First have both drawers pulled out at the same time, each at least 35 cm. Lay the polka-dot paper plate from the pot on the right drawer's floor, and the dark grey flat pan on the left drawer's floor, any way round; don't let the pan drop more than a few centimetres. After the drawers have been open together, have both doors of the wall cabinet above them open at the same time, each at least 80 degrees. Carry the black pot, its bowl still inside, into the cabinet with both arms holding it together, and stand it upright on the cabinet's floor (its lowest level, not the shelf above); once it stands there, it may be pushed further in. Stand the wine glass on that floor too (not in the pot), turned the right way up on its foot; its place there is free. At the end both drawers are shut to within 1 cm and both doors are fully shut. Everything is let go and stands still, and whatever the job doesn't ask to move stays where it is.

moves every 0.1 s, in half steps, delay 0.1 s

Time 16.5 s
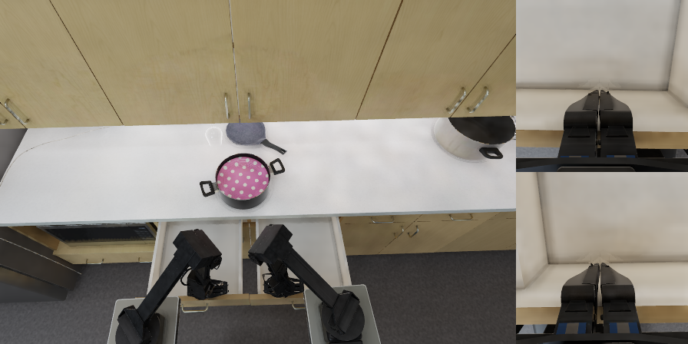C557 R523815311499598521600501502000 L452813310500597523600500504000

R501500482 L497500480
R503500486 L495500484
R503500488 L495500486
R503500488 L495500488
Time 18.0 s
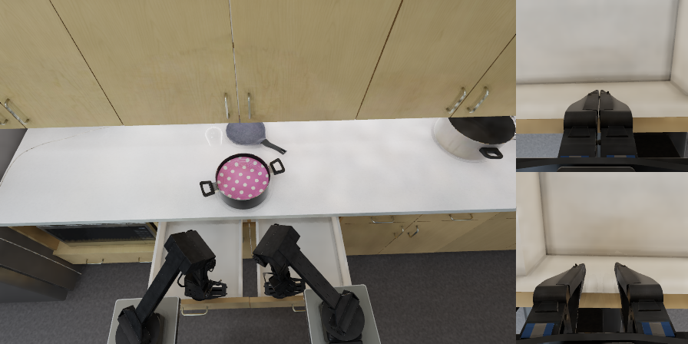C557 R524802313501598519600498506040 L451801311498598519600503499000

R487416575505526514500 L507430553503474486500
R483432579505538520500 L507452545499462482500
R486458561505530516500 L506474532501472486500
R482462569507526518500 L510476535501472486500
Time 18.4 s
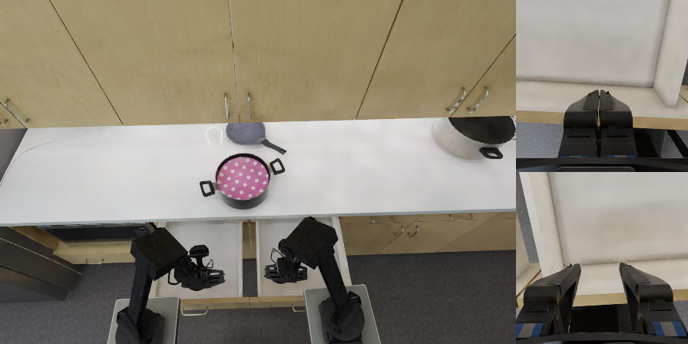C557 R525793320498598518599504490041 L450794314501599517599497514000

R475456583509528521500 L510476539501470484500
R477460583509526521500 L509476541503472484500
R478458587511526521500 L507476543503474486500
R476454593511524521500 L511476543503476486500
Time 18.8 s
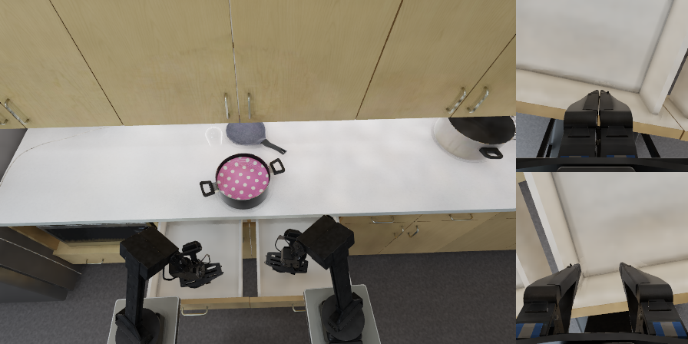C557 R523788328492598519596512477041 L450792316504599514595492529000

R478450595511522521500 L509476547503474486500
R480446601511522523500 L513474553503472484500
R479444605513522523500 L511474555503472484500
R479442607513522523500 L513472555505472484500
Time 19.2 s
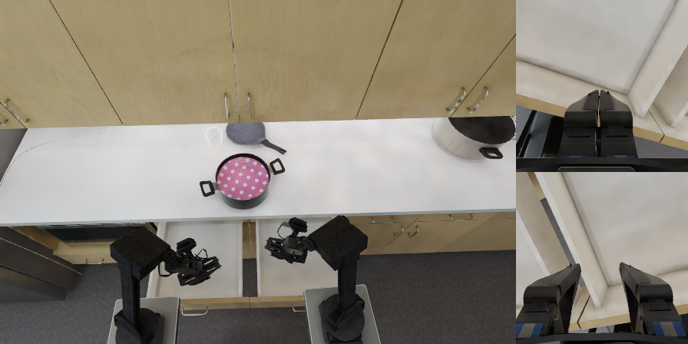C557 R520782340484596521591522465041 L450789319508599512589488544000

R485456583513516517500 L511478549507480488500
R485452583513514517500 L511476549507480488500
R484446595513514521500 L511474553505476486500
R485438607513516523500 L510470559503470486500
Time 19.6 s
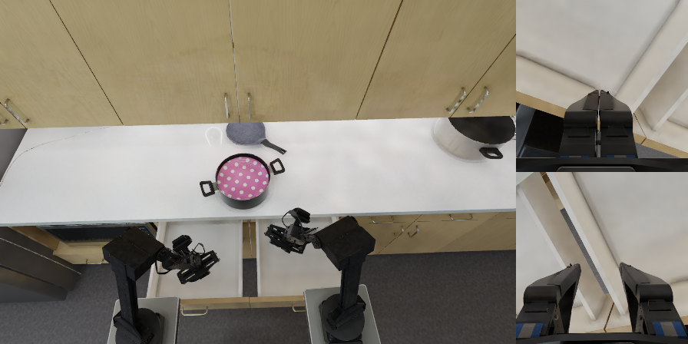C557 R518777351476594524585532457041 L451787322512599511580484557000

R490448590513514517500 L509476551505478490500
R488446587513510515500 L507476551505480490500
R486440595515510517500 L510470557505478490500
R487432609515512521500 L506466563503472488500
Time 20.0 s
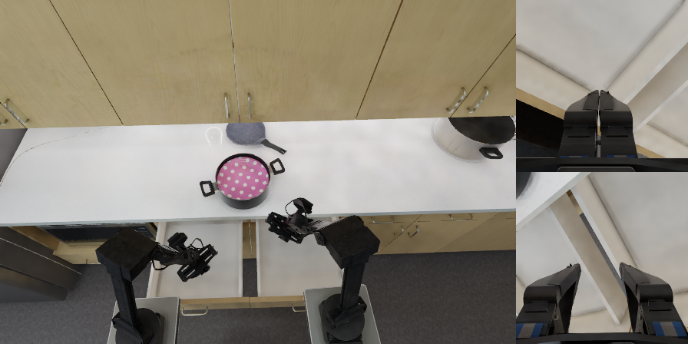C557 R516772359471592526580539454041 L451785325514598510572483568000

R494444588513510515500 L507472555506482492500
R495446586513506515500 L505472554505482492500
R492442594515506517500 L506468559503478492500
R493436606515508519500 L506464567503474490500
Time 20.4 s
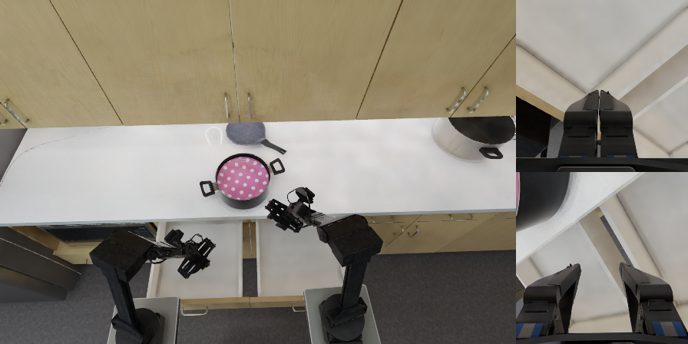C557 R513765371462587530573549452041 L451782330517598508560484578000

R501452584511506513500 L504470556506482492500
R499450584513504513500 L504468558506482494500
R496444592513504517500 L506462565504476494500
R495436604515504519500 L504458570502472494500
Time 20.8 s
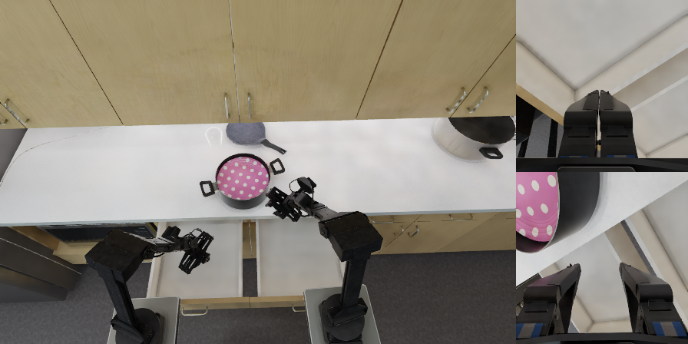C557 R511760381455583532567556451041 L452779334517598507549485586000

R501446582513504513500 L502466560506482496500
R501444582515502513500 L502464560506482496500
R498440592515500515500 L504460566504478496500
R497432604517500517500 L503456572504472498500
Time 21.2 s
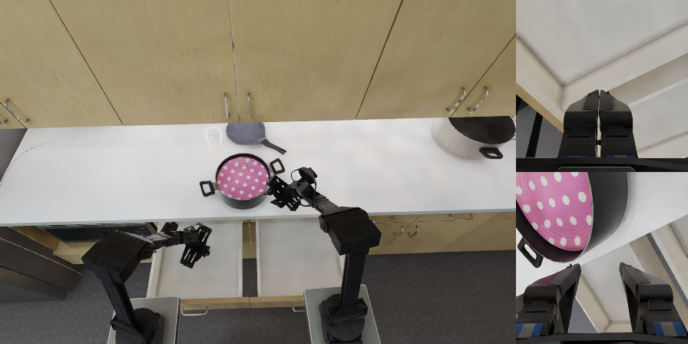C557 R510756389449579534563561452041 L452776338517598506540488591000

R505442582515502511500 L502462564506480498500
R508456557514502505500 L502454570506476500500
R509464541512502503500 L501446582504466502500
R508466535512504503500 L498440592504460506500
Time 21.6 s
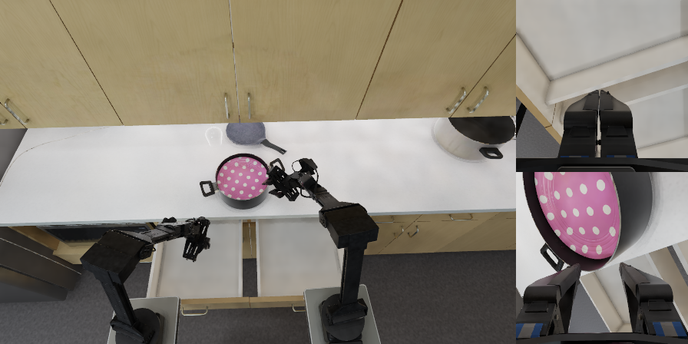C557 R509753396445576535561565454041 L452773344514599504524493597000

R510466535512504501500 L498436594505460510500
R512468535512502501500 L498436592507462512500
R508474527510502501500 L498438588507462514500
R507480518506502500500 L503446584509464517500
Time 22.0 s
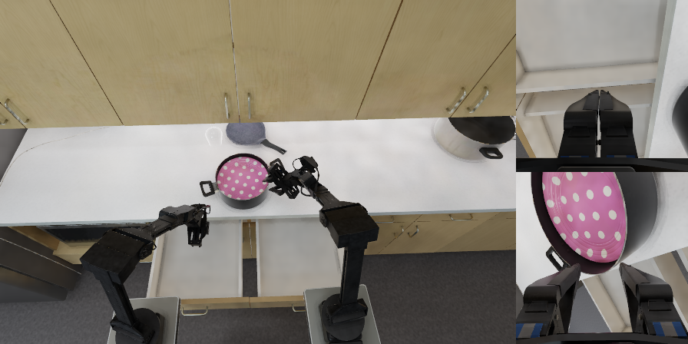C557 R510750399445575538560567455041 L450764357502600505494495600000

R501486510 L505450580509466517500
R498488504 L509454577513466517500
R500492502 L507458577515464517500
R498492500 L511460585515470517500
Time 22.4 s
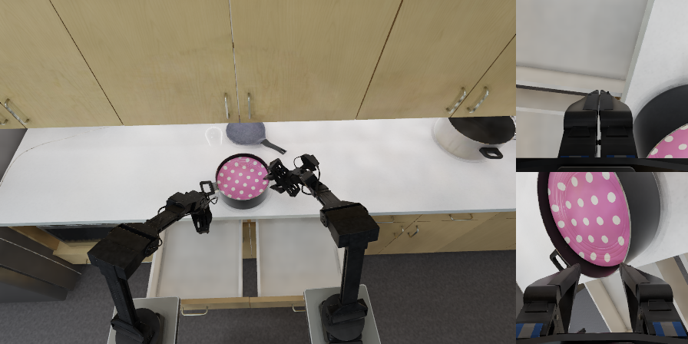C557 R510750400445574539560567456041 L451760367489599507472490596000

R500492502 L512460593513476517500
R500494500 L514466601507486510500
L517472605506494504500
L517474607504498502500
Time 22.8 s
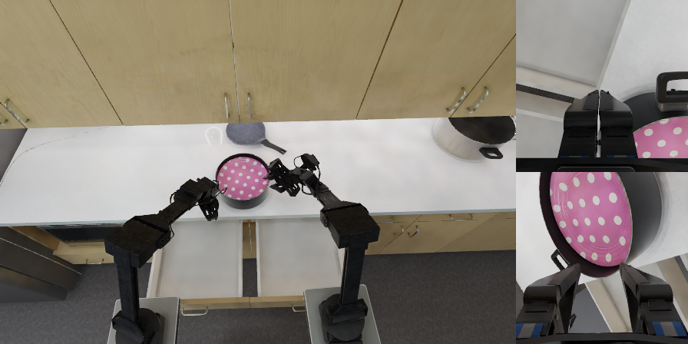C557 R510749400445574539559567456041 L454759380481598505466488593000

L511474583
L507476583506498498500
L508480595508498499500
L509482605508498499500
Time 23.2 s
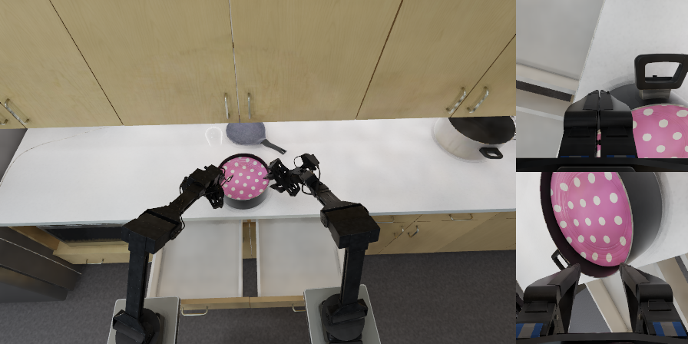C557 R510749400445574539559567456041 L456761391479598503466489593000

L509480605508498497500
L510476599510498495500
L504472588512498495500
L501468572512498495500
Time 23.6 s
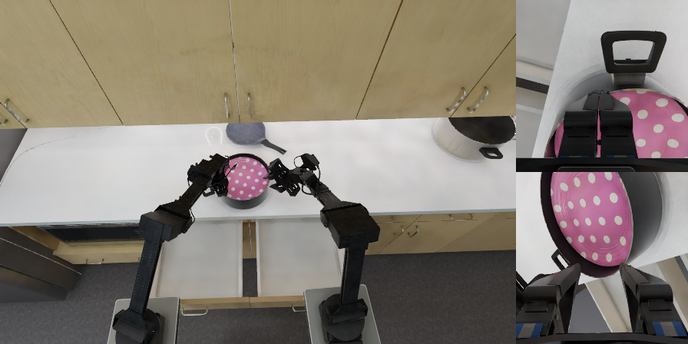C557 R510749400445574539559567456041 L459763402480598503466490593000

L500466564514498495500
L498466558514498493500
L497464554514498493500
L495462550514498495500
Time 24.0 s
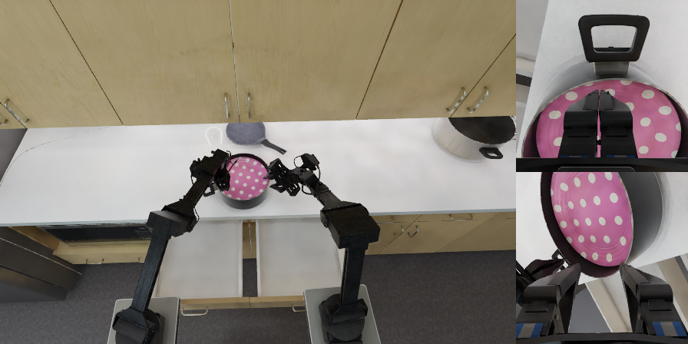C557 R510749400445574539559567456041 L460765408481598505466489593000

L495460548514498495500
L493460546514498495500
L495460544514498495500
L493460544514498495500
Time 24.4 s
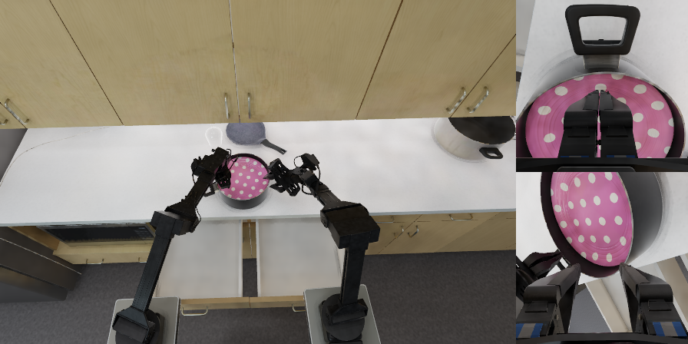C557 R510749400445574539559567456041 L461765411482598507465487593000

L491458540512500497500
L492458532512500497500
L488456529512498497500
L488456529512498497500
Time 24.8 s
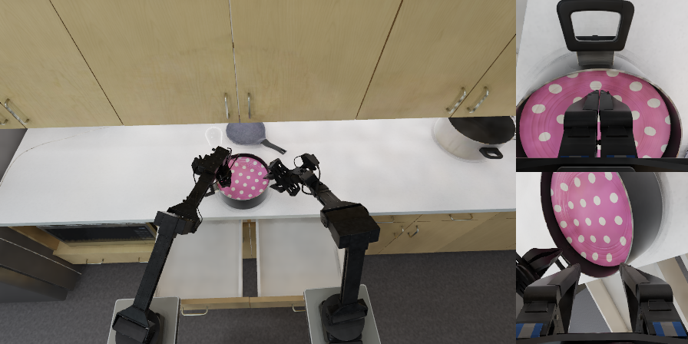C557 R510749400445574539559567456041 L461766412483598508466487593000

L486456527510498497500
L486454527510498497500
L491462521510498499500
L493474514506500498500
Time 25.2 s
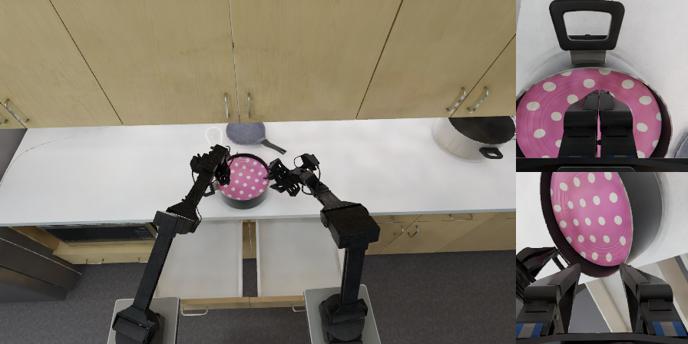C557 R510749400445574539559567456041 L460763415483598510465485592000

L501476508
L504478506
L502482506
L502486504
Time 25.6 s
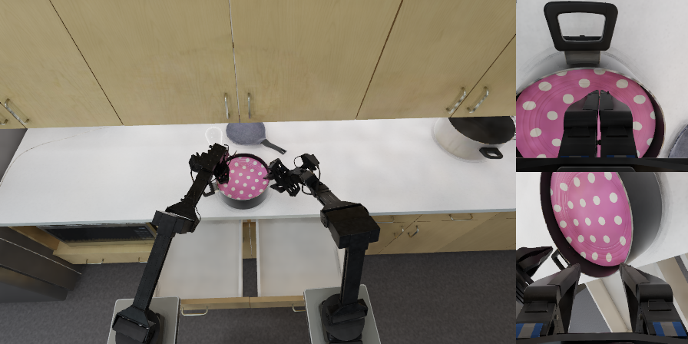C557 R510749400445574539559567456041 L460761416484598511465483592000

L502494502
hold
hold
L498506498
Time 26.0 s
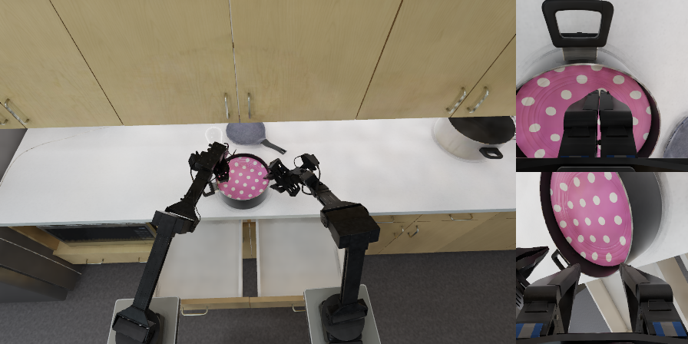C557 R510749400445574539559567456041 L460760416484598512465483592000

L500504498
hold
L498504498
L500504498
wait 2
L504532500
L508558501
L512578499
L508572495
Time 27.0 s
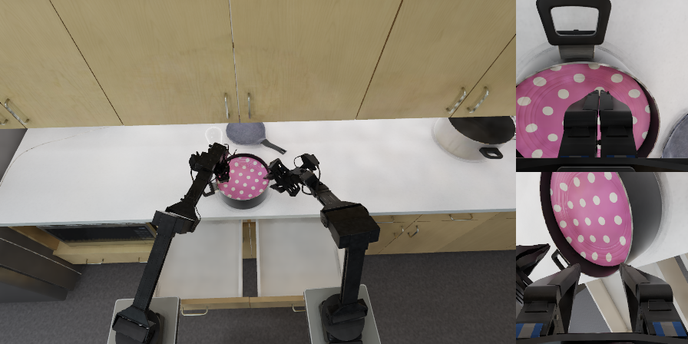C557 R510749400445574539559567456041 L460764417485598513465482592000

L508562493
L508550497500498500500
L508550495
L505556490
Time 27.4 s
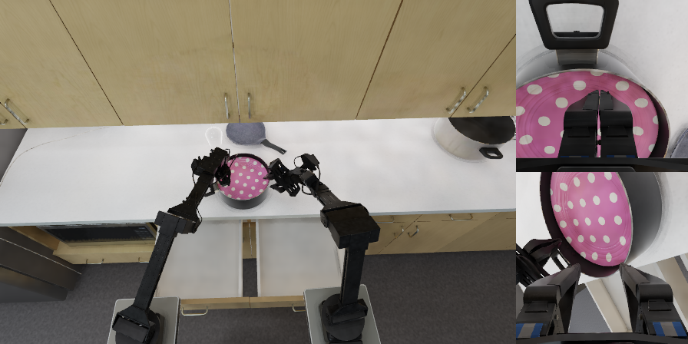C557 R510749400445574539559567456041 L461770418485598514464481592000

L505554488
L505552488498500504500
L505548488
L507544488
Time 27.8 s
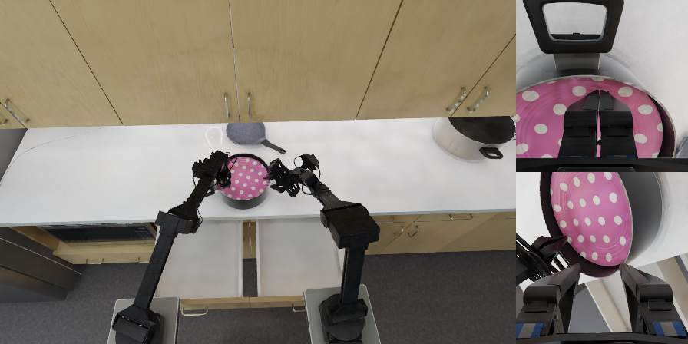C557 R510749400445574539559567456041 L461774418485598515464480591000

L505544488
L507548486
L507542486
L507536484
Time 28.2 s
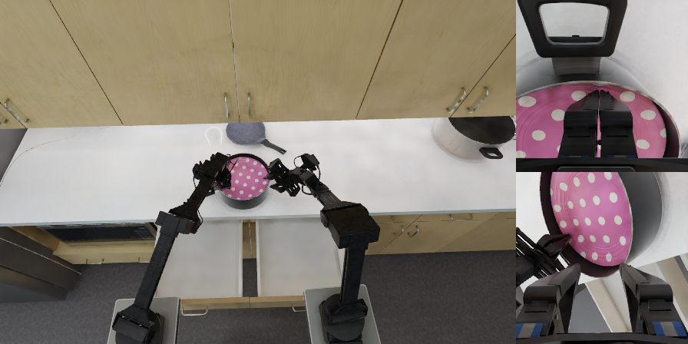C557 R510749400445574539559567456041 L460776418484598515464480591000

L507530486
L507526488
L507524488
L509524489
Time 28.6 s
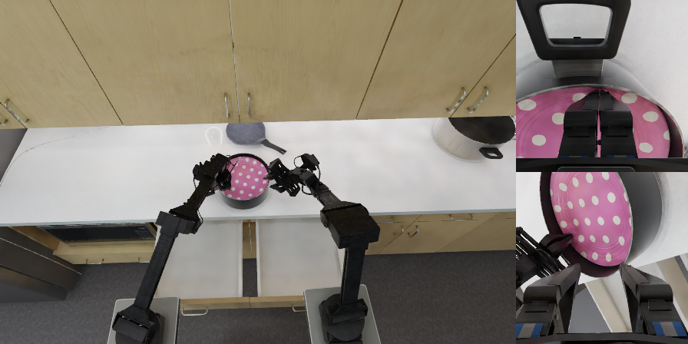C557 R510749400445574539559567456041 L460778417484598514464481591000

L508516493
L508510495
L504504498
hold
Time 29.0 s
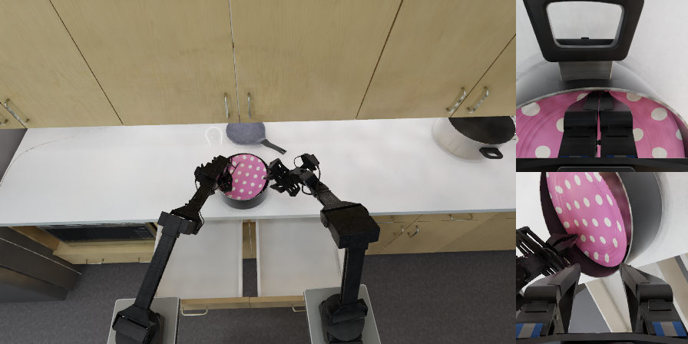C557 R510749400445574539559567456041 L461780416483598513465481592000

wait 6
L500508500
L500514500
L500512500
L500506502
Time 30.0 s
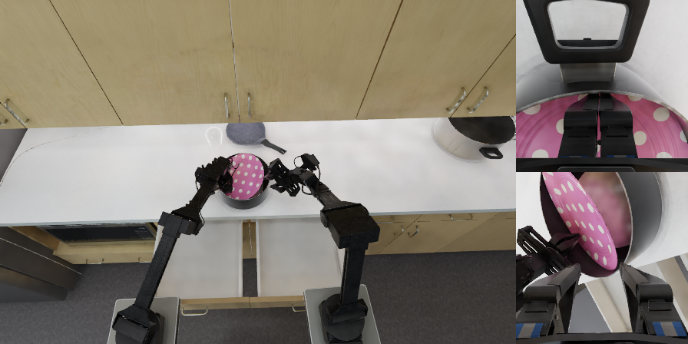C557 R510749400445574539559567456041 L461782416483598513465482592000

L500504502
hold
hold
hold
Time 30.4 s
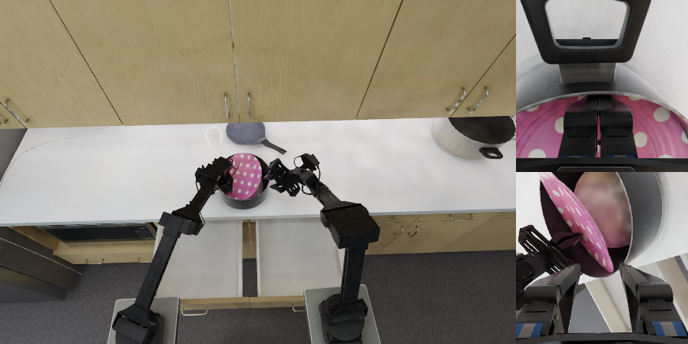C557 R510749400445574539559567456041 L462782416484598513465481592000

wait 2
R499504514510488497500
R498506526520476493500
R500512534525470492500
R502520536523470491500
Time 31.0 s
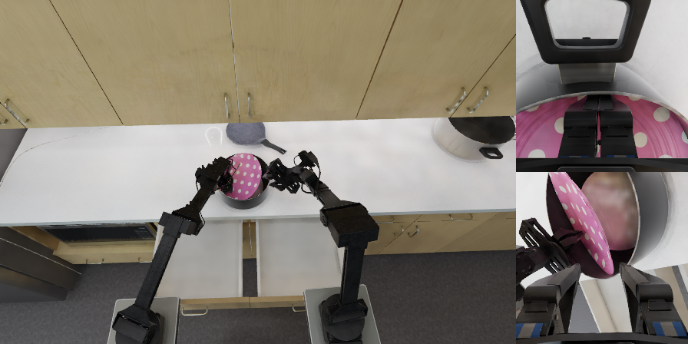C557 R509749403442571540569569476041 L462782416484598513465481592000

R504518538524472494500
R504520538524472494500
R502520536524472494500
R500518536526472494500
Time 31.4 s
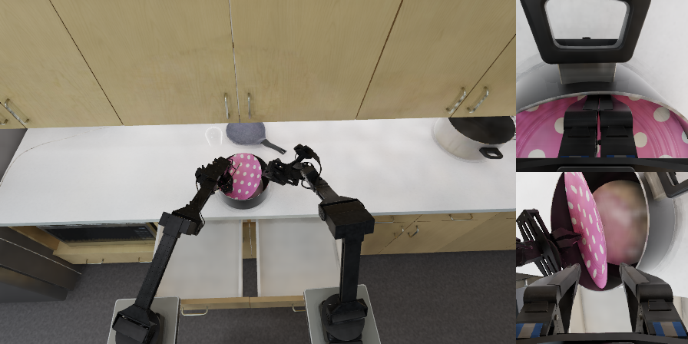C557 R509751409438568540575567502041 L462782416484598513465481592000

R492524536520480495500
R486532533512488497500
R480534529504496500500
R477532523
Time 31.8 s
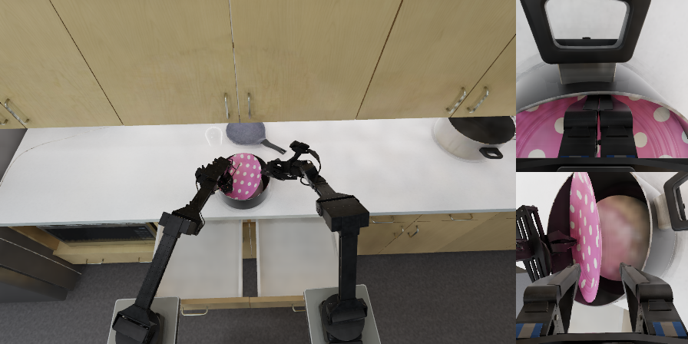C557 R508754414437566541575564513041 L462782416484598513465481592000

R473528516
R477522511
R479516509
R483518509
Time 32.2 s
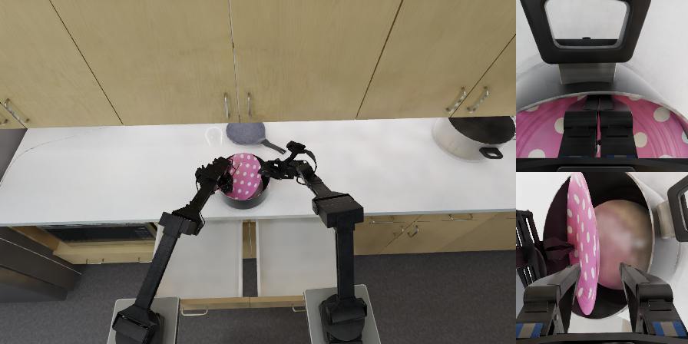C557 R505757416437566540575564513041 L462782416484598513465481592000

R483518509
R482520507
R482518507
R481516509
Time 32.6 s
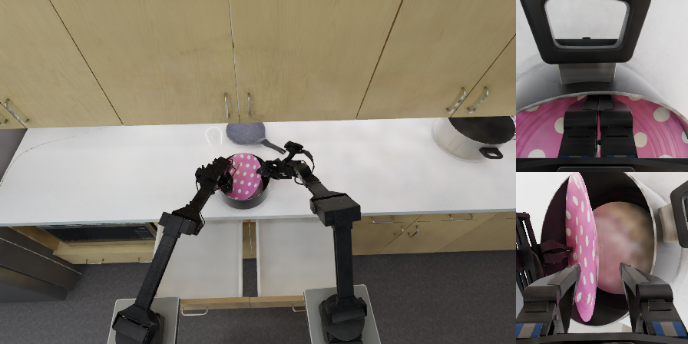C557 R503759417437566541575564514041 L462782416484598513465481592000

R484514505
R490510503
R494508502
R494508502
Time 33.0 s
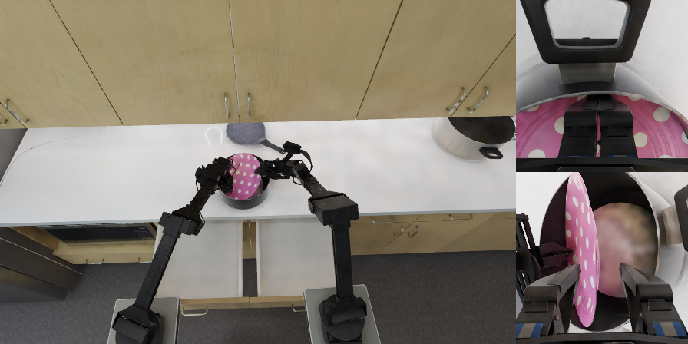C557 R502760418437566541575564514041 L462782416484598513465481592000

R494508500
R494506500
R496504502
R496504500
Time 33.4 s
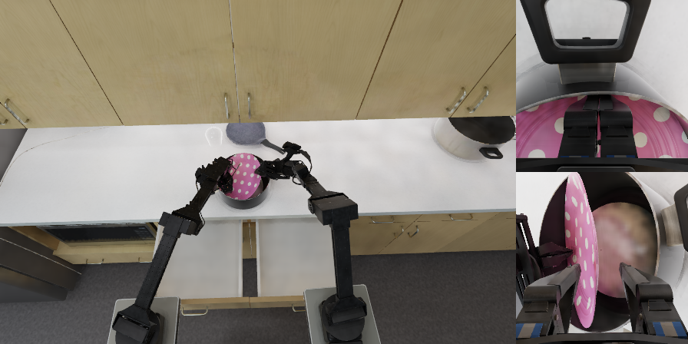C557 R501761418436566540575565513041 L462782416484598513465481592000

hold
hold
hold
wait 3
R500500500500500500460
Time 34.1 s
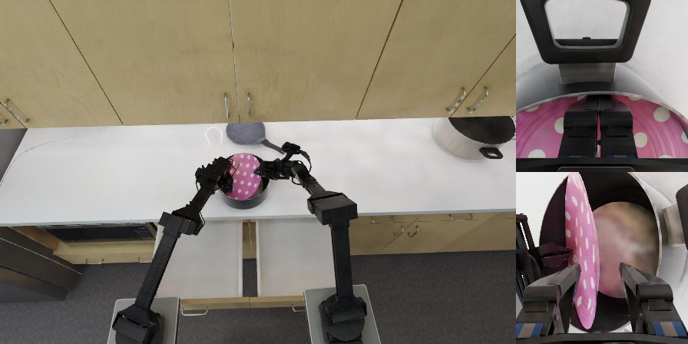C557 R501761418436566540575565513041 L462782416484598513465481592000

R500500500500498500460
R500500500500500500473
R500498500500500500493
hold
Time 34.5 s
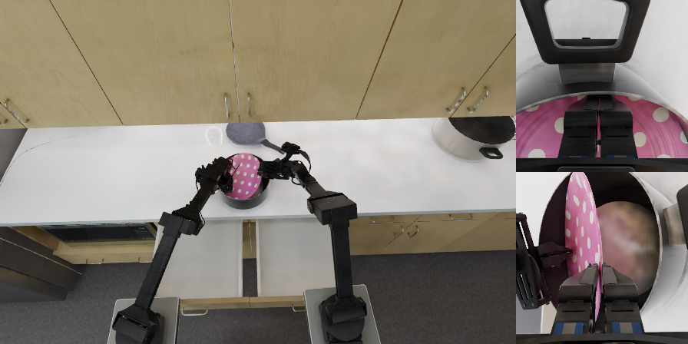C557 R501761418436566540575565513003 L461782416483598513465481592000

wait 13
L498470498
L496440498
L492414499
L494390506
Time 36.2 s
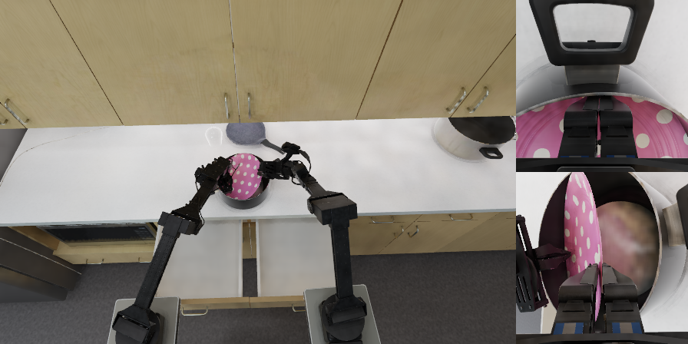C557 R501761418436566540575565513003 L461777415483598511464483592000

L491382509506502498500
L489384509506502498500
R500496500 L470396498
R502494500 L451404489
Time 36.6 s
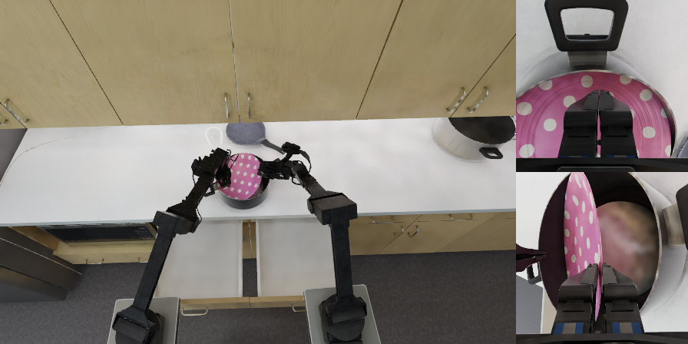C557 R501761418436566540575565513003 L460765413483598511465484592000

R502492500 L444416490506500498500
R502474494 L435430486506498498500
R505454490 L427440477
R507440488 L426444473
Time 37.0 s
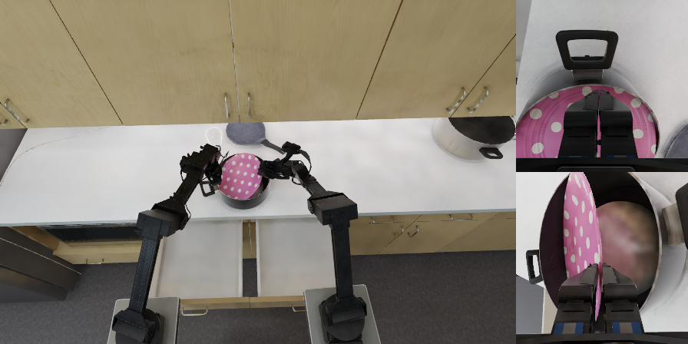C557 R501759418436566540575565512003 L450756409484598511464484592000

R507434490 L424444473
R511438491 L426448473
R511446491 L433452476
R510456493 L447460481
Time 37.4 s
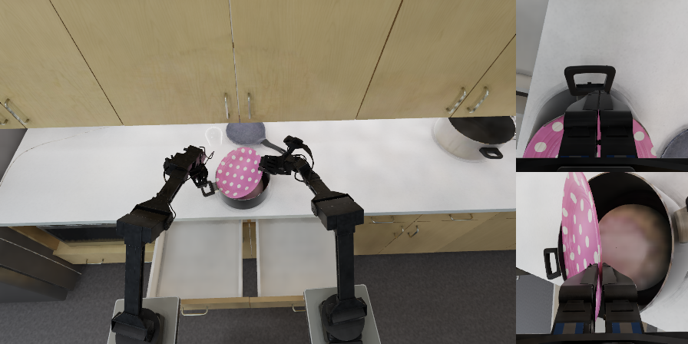C557 R502748416436566540575565513003 L438750404484598512464483592000

R510462495 L471468490
R510464499 L484476499
R512468499 L494482502
R512470501 L496480502
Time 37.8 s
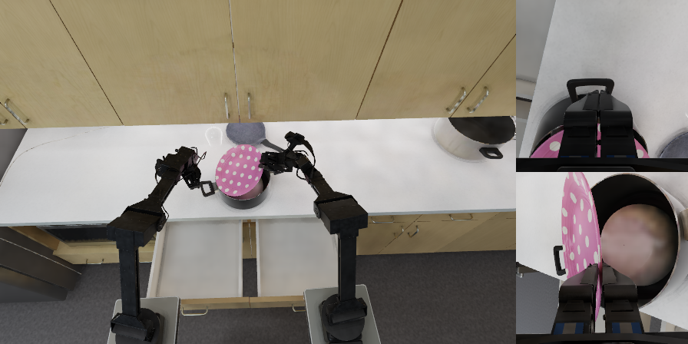C557 R503743415436566539575565512003 L435749402484598512464483592000

R512470503 L496480504
R510474505 L494482504
R508474505 L494484504
R510472505 L494492502
